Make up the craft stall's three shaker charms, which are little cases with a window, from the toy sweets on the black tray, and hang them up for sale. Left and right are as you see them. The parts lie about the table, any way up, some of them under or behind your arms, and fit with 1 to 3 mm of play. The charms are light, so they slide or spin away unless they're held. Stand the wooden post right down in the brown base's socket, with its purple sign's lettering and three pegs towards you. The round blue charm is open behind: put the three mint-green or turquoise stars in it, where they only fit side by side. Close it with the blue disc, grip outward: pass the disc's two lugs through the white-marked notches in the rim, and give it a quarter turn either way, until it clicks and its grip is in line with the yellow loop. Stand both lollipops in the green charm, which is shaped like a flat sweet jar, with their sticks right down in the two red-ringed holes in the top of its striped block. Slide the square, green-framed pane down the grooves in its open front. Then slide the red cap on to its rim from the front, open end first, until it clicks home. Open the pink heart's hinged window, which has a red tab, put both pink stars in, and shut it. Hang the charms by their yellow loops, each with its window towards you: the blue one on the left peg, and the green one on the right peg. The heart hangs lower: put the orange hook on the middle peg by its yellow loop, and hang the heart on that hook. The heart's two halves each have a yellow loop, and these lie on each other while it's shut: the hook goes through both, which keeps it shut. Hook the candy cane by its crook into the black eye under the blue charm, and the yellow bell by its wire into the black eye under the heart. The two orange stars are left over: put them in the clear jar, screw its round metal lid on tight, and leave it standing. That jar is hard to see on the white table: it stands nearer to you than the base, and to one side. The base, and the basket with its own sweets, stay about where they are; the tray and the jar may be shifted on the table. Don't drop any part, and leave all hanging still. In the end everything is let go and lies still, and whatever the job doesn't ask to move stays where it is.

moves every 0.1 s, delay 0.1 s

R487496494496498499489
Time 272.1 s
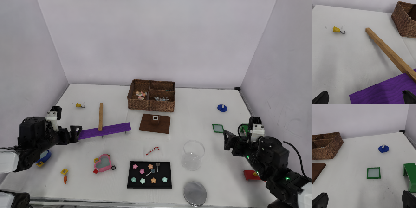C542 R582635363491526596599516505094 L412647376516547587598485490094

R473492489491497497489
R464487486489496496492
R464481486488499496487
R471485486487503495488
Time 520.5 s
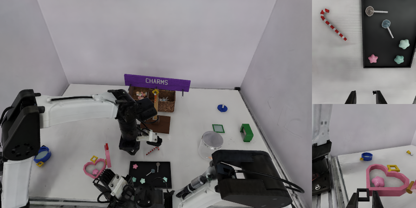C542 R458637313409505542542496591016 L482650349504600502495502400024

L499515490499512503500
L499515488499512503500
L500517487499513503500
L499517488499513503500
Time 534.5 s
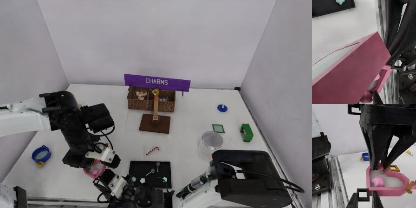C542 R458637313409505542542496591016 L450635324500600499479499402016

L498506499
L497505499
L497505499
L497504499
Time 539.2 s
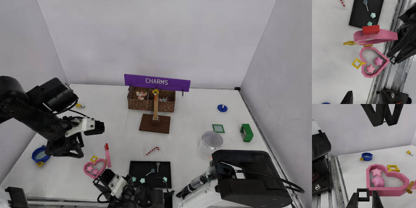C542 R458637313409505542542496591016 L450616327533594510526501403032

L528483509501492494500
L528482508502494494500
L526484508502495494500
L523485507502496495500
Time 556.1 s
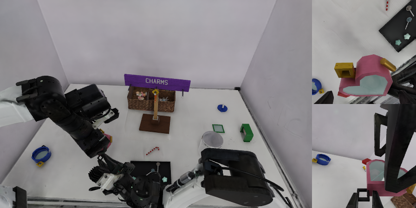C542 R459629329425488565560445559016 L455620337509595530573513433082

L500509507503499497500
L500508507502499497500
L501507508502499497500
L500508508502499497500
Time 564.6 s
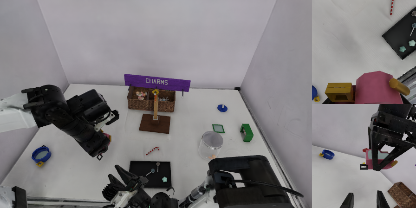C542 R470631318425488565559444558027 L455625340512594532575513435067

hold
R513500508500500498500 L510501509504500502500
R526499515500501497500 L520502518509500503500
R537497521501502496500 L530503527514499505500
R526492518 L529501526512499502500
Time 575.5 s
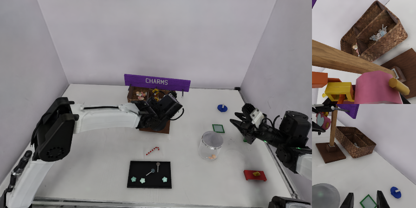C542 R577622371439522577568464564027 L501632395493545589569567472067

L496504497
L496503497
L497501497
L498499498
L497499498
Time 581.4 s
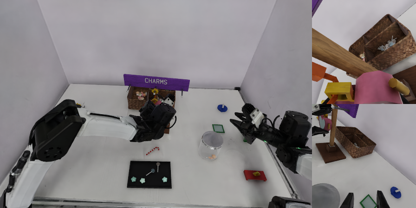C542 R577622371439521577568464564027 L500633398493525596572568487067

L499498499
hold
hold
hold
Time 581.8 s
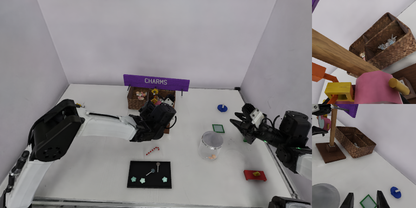C542 R577622371439521577568464564027 L500633397493526596572569487067

L500499500500500499517
L501499500500500499517
L501496501501500498513
L503489503503499495500
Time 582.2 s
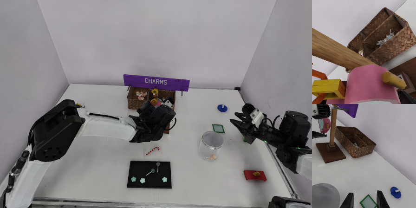C542 R577622371439521577568464564027 L499636397493528596569571484083

L503489503503499495500
L503489503503499495500
L503489503503499495500
L503489503503499496500
L503489503503499496500
L502490502503499496500
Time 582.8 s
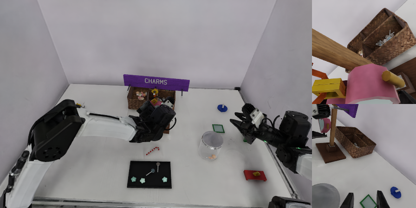C542 R577622371439521577568464564027 L499635397493528596570570484084

L502491502502499497500
L501493502502499498500
L500494501
L499497501
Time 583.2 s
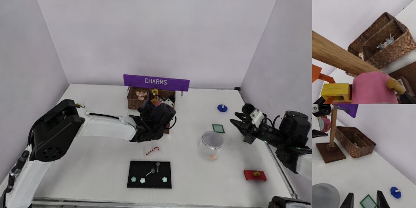C542 R577622371439521577568464564027 L500634397494527596572568485084

hold
hold
hold
hold
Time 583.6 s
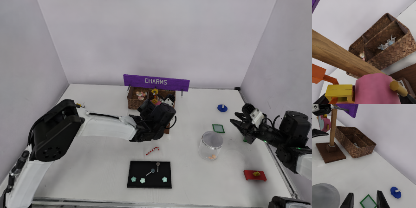C542 R577622371439521577568464564027 L500633397493526596572568487084

L500499493
L501497485
L501496480
L501495477
L498495478
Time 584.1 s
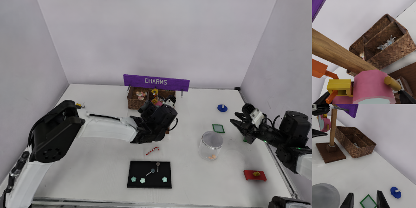C542 R577622371439521577568464564027 L501633395494525597572568487084

L494496485
L491499487
L491503487498499502500
L492505485497500503500
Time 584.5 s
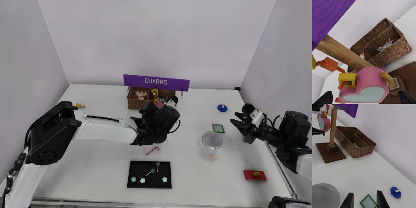C542 R577622371439521577568464564027 L502629392494524597573567488084

L493505484497500503500
L493504483497500503500
L491504487498500503500
L491505490498500503500
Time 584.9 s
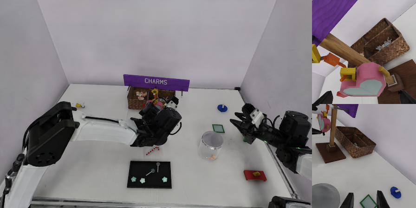C542 R577622371439521577568464564027 L503629389494525597574567487084

L490506492498500503500
L492506493498500503500
L492506494498500503500
L492505494498500503500
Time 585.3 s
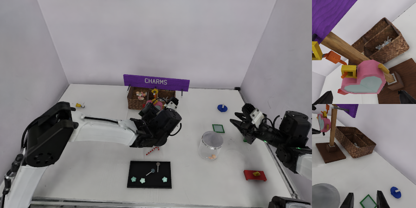C542 R577622371439521577568464564027 L502629388494525597573567487084

L493504495
L496502496
L499502498
L500502499
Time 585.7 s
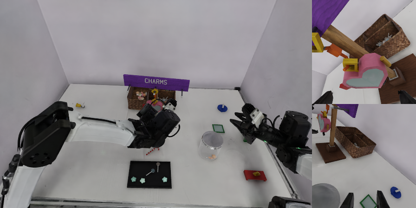C542 R577622371439521577568464564027 L501630387494526596572568486084

L500502500
hold
hold
L485504501497502502492
L471508502494504504492
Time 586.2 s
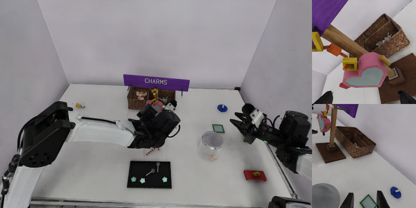C542 R577622371439521577568464564027 L500630387494526596571569486082

L459509504492506505495
L471501508493506502500
L472499510493507502492
L474504508492509503492
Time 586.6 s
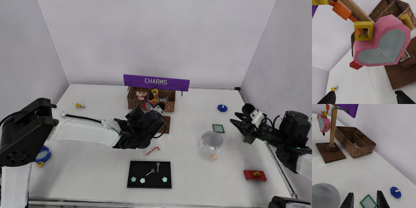C542 R577622371439521577568464564027 L487632386493533594567571480074

L466512505489511506494
L478508505492510504500
L479506507492510503491
L478507506491512504492
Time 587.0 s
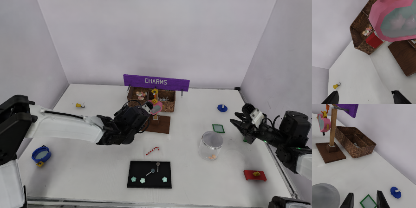C542 R577622371439521577568464564027 L475634387496541591563572470065

L469512506489513506495
L478508507492511504500
L478507509492511504491
L478511507491513506491
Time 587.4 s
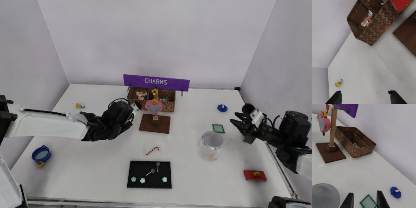C542 R577622371439521577568464564027 L465636388499548588558572461059

L470515507488514508495
L477511507491512506500
L478510509490513506492
L478514508489514507492
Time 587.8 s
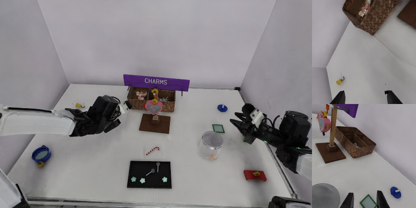C542 R577622371439521577568464564027 L454638390501555583552571452051

L470518510487515508494
L476514508490512507500
L479514508489514507491
L480514510488516507492
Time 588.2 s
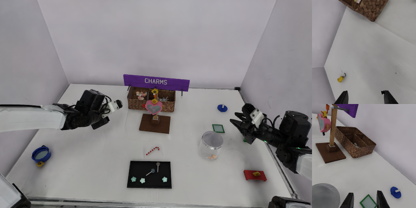C542 R577622371439521577568464564027 L442641393502564577544569442041

L473515514487517507495
L479509514490513505500
L484506518491514505495
L487506523490516505495
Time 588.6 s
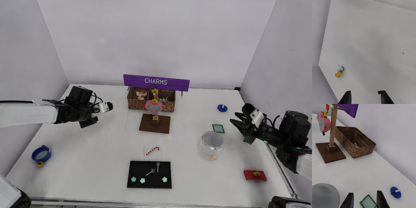C542 R577622371439521577568464564027 L432645395502572569537564432035

L480510529488517506500
L482512524490513505500
L483515522489514505500
L485515522488516505500
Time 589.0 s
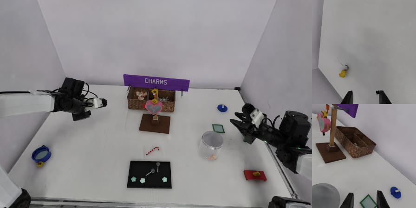C542 R577622371439522577568464564027 L422647401502579562527559424032

L481514530487517506500
L483513525490513504500
L483515523488514504500
L484517523487515504500
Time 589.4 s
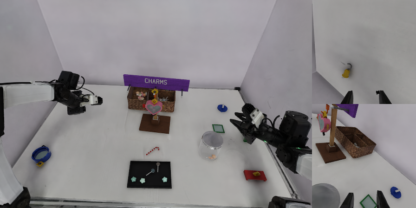C542 R577622371439522577568464564027 L415648408502584555519554418032

L480516532486516505500
L483516524489512503500
L482518520487512504500
L483520520486513504500
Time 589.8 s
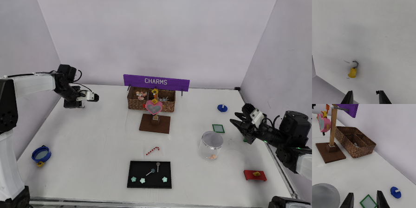C542 R577622371439522577568464564027 L408650416500588547509547412032

L482518529486514504500
L485519522488512502500
L484521513487511501500
L488520508487510501500
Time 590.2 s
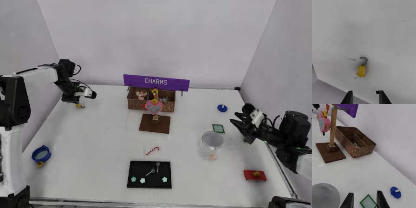C542 R577622371439522577568464564027 L401652425498592538499538408032

L491516512489510500500
L492517510490509500500
L493519505490508499500
L493519503491507499500
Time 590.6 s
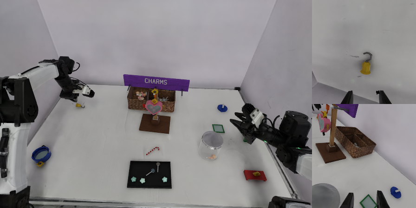C542 R577622371439522577568464564027 L398652429497594534494534406032

L494518503492506499500
L494517503493505499500
L494517504493505499500
L494517504493505499500
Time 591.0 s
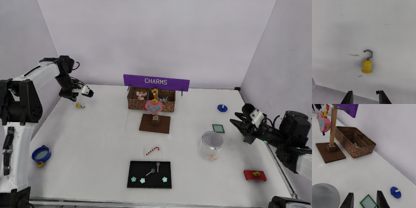C542 R577622371439522577568464564027 L397653431496595530490530405032

L495517502494504498500
L496518498494504498500
L497517496494503498500
L498516498495503498500
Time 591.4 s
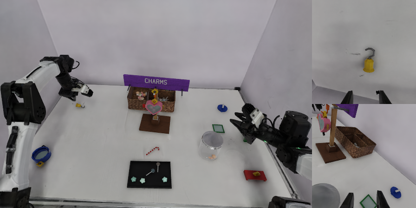C542 R577622371439522577568464564027 L396654432496596528489528405032

L499515500496503498500
L499515500497503498500
L499514500497503497500
L500509499498502497500
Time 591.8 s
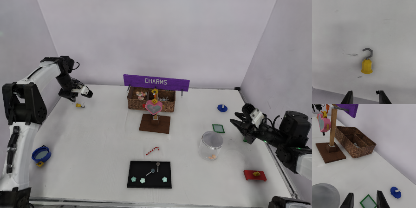C542 R577622371439522577568464564027 L395656432496596526488526404032

L502504500
L503499501
L504497501
L503497501
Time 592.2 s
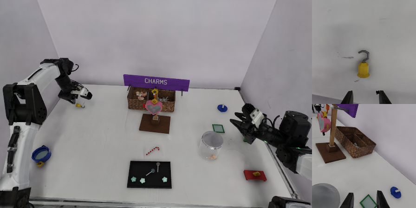C542 R577622371439522577568464564027 L394658432499597524487524404032

L502498501
L501498501
hold
hold
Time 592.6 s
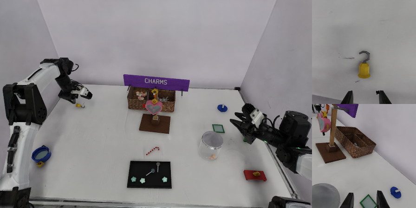C542 R577622371439522577568464564027 L395658432499597525487524404032

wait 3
L503505501
L505508503500501501500
L506511503
L505512503
L506514504
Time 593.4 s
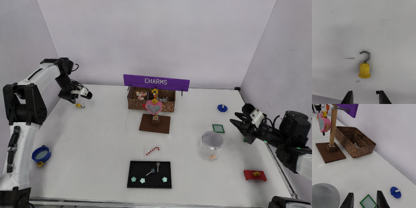C542 R577622371439522577568464564027 L395658432499597525487524404032

L505515505
L505518504
L505520504
L504518503
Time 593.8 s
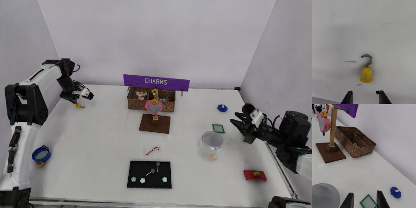C542 R577622371439522577568464564027 L396660433500597525486525404032

L503515502
L503513501
L502512500
L502512500
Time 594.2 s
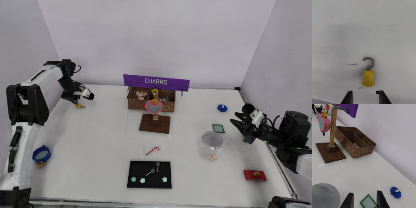C542 R577622371439522577568464564027 L396661434500596526486526405032

L502512499
L501511498
L499507498
L498501499
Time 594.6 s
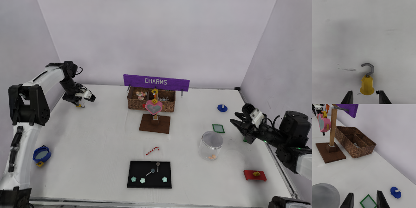C542 R577622371439522577568464564027 L397664433499597524485524404032

L498498501
L499498500
L499497500
L499498500
L499498500
L499498500
L499498500
L500498500
L500498500
L500498500
L500498500
L499498500
L500498500
L500498500
L497500501
L492503501
L492506502
L493508503
L494511503
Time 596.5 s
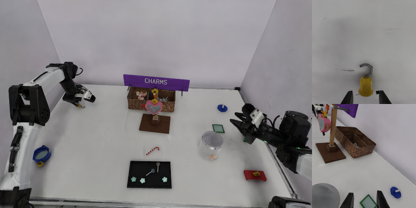C542 R577622371439522577568464564027 L396664434498597525487524404032

L496514504
L498517504
L499520503
L499518502
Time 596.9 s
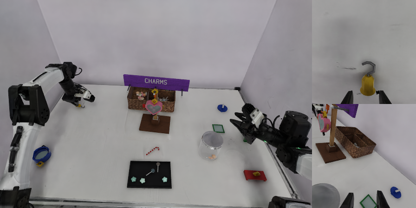C542 R577622371439522577568464564027 L396665435498597526487526404032

L498518502
L499518502
L499516502
L499514501
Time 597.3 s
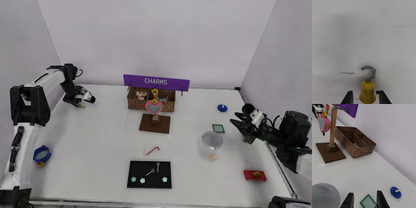C542 R577622371439522577568464564027 L396668435498597526487525404032

L498511501
L498510501
L499510500
L499510500
L499509500
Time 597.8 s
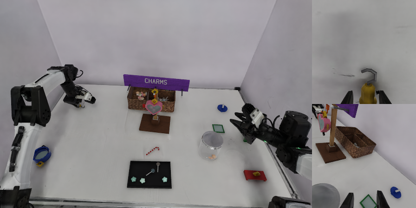C542 R577622371439522577568464564027 L396669436498597526487525404032

L499507499
L499504499
hold
hold
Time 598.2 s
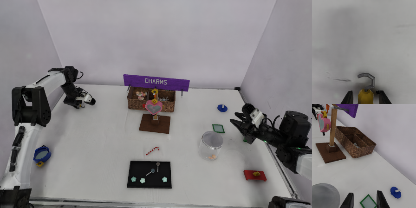C542 R577622371439522577568464564027 L395671435498597525486524404032

hold
L500499500500499500479
L500499500500499500479
L501499500500499500486
